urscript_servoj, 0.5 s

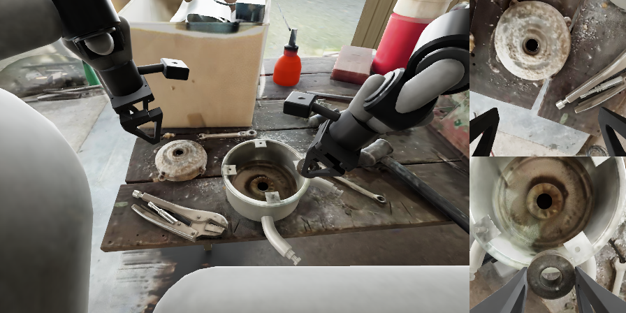R joints -116 54 -110 -120 88 36 -15, 356 -83 128, 16 34 -93, 87 -49 -3, 41. L joints -57 76 -41 -134 16 72 -71, 433 234 160, 6 -13 -99, -88 -47 1, 89. Torso joints 704. Base. Camera 63 61 452, 70 0 -72, 0 -100 0
servoj([-2.0284, 0.9439, -1.9140, -2.0885, 1.5304, 0.6318, -0.2648]) # right
rq_move(138) # right
servoj([-0.9930, 1.3237, -0.7113, -2.3367, 0.2846, 1.2612, -1.2468]) # left
rq_move(2) # left
set_torso([0.704])
set_base([0.000, 0.000, 0.0000])

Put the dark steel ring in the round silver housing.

servoj([-1.9601, 0.8208, -1.7845, -1.9938, 1.1783, 0.4661, -0.6236]) # right
rq_move(255) # right
set_base([0.000, 0.000, -0.0001])
